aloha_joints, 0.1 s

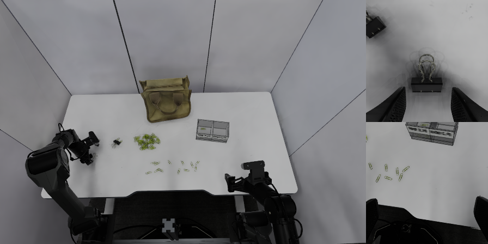R joints 4 26 -36 10 64 -3, 144 -256 254, 63 22 -75, 17 -97 -14, 99. L joints 20 110 -59 -1 43 73, 303 417 31, -1 -1 -100, -78 -63 1, 45. Camera -92 -46 1030, 51 0 -86, -1 -100 0
[0.357, 1.916, -1.029, -0.025, 0.746, 1.280, 0.45, 0.078, 0.459, -0.623, 0.175, 1.110, -0.059, 1.00]

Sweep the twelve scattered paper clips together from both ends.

[0.221, 1.731, -0.930, -0.001, 0.812, 0.930, 0.59, 0.250, 0.981, -0.802, 0.035, 1.029, 0.158, 1.00]
